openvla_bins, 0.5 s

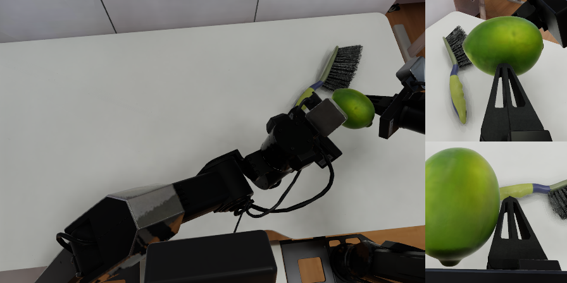R 285 -82 569, -65 -36 67, 68 -66 30, 0. L 223 -41 528, 79 -47 39, 59 76 -27, 0. Camera 673, 0 -34 -94

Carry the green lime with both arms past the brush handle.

129 152 179 128 129 128 0 128 151 178 128 129 129 0
